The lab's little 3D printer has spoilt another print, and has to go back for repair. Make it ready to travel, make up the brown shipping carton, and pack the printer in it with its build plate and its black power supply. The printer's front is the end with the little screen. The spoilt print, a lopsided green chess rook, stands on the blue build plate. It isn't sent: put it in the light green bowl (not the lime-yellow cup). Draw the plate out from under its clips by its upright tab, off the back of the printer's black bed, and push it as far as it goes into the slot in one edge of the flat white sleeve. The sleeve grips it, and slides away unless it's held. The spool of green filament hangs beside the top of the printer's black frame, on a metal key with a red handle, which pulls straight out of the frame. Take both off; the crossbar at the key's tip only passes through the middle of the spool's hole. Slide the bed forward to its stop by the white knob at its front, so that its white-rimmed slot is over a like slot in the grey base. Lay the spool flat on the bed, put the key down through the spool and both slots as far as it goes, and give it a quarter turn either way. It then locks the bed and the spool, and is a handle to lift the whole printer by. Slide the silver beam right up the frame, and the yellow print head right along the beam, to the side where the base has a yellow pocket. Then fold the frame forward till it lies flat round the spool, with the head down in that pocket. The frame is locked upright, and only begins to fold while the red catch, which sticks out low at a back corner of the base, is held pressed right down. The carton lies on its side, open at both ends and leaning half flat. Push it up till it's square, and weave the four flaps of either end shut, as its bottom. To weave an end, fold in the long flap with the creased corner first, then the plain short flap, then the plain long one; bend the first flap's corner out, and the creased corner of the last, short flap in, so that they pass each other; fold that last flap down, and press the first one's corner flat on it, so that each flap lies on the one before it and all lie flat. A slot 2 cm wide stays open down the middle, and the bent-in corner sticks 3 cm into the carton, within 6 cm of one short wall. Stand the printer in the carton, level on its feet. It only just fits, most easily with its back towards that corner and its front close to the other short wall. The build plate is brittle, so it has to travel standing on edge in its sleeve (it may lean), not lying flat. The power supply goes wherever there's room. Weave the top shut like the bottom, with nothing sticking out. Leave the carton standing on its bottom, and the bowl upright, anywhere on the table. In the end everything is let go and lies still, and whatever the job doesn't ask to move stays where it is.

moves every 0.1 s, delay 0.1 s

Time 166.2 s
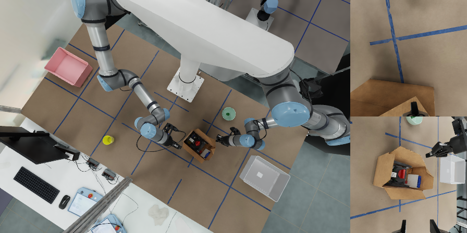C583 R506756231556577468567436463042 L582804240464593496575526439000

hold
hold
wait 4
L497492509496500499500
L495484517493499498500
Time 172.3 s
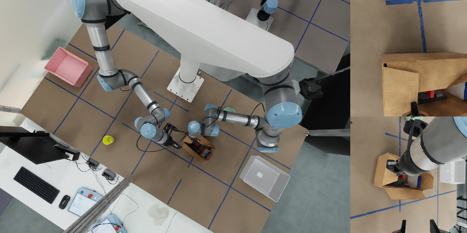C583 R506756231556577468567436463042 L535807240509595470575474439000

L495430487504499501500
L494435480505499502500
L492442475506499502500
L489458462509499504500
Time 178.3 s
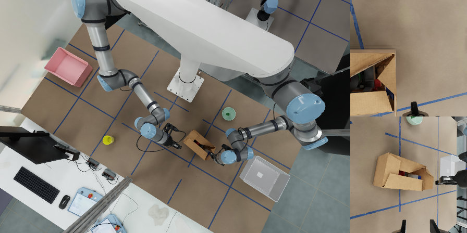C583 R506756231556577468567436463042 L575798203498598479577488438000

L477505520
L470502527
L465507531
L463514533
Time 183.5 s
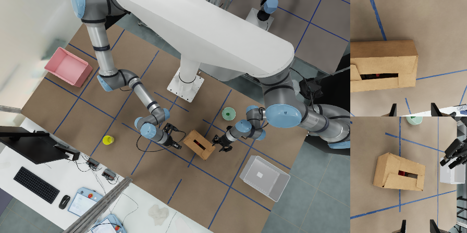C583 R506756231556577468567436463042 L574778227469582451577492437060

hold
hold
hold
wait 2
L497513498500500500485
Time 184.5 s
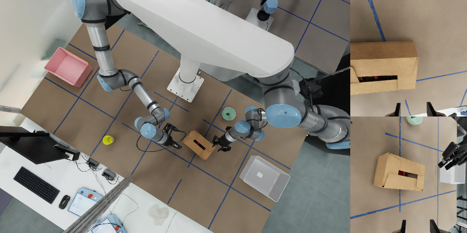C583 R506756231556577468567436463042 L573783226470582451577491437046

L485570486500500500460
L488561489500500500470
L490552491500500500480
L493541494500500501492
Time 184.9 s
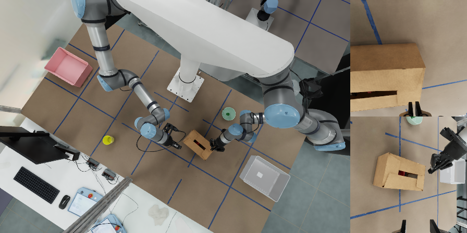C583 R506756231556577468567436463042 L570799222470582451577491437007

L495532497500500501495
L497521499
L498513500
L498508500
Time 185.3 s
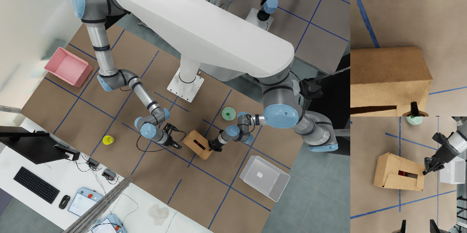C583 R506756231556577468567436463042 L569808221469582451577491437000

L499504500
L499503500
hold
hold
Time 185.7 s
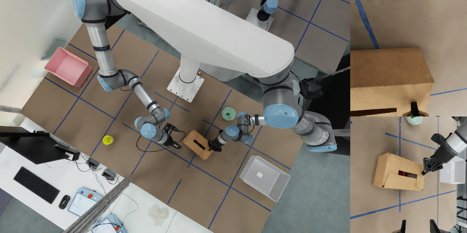C583 R506756231556577468567436463042 L569809221469582451577492437000

hold
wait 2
L501489502
L501478503
L505459506500500499516
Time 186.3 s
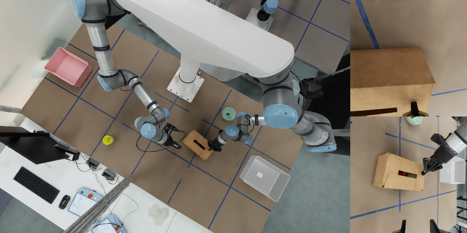C583 R506756231556577468567436463042 L569809221469582451577492437000

L508442508500500499516
L512431511500500499540
L514424514500500500540
L514431513499500500540
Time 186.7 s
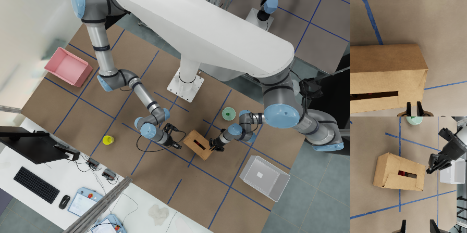C583 R506756231556577468567436463042 L570797223469582451577492437015

L513439512499500500539
L510454509499500500529
L507466507500500500519
L505478504500500500508
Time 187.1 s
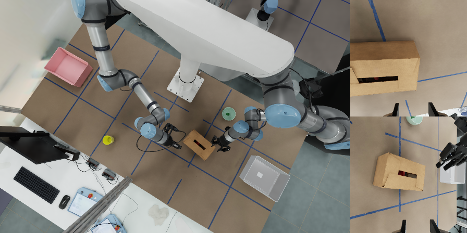C583 R506756231556577468567436463042 L573782226469582451577491437054

L503487502500500500505
L502492501
L501496500
L501497500
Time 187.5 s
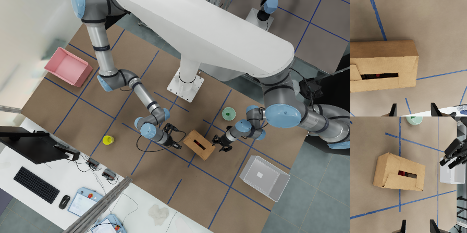C583 R506756231556577468567436463042 L574779227469582451577492437060

L501498499
hold
hold
hold
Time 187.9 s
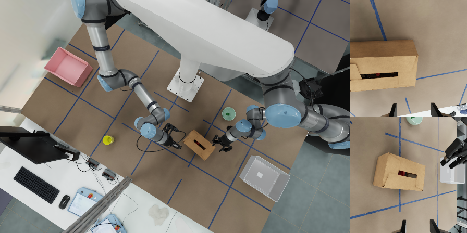C583 R506756231556577468567436463042 L574778227469582451577491437060

hold
hold
hold
hold
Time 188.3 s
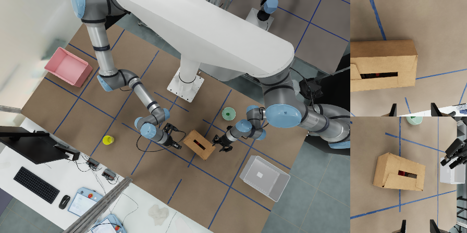C583 R506756231556577468567436463042 L574778227469581451577491437060

hold
hold
hold
hold
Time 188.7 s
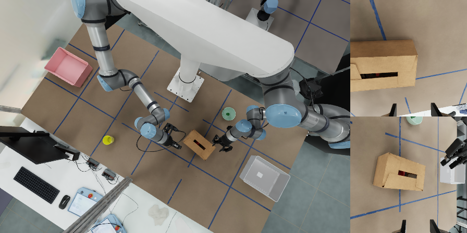C583 R506756231556577468567436463042 L574778227469581451577491437060

hold
hold
hold
hold
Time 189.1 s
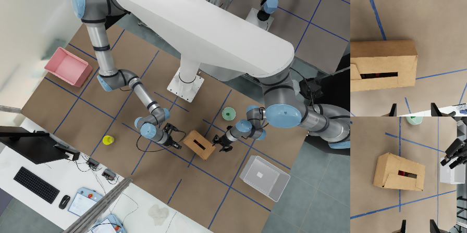C583 R506756231556577468567436463042 L574778227469582451577491437060

done
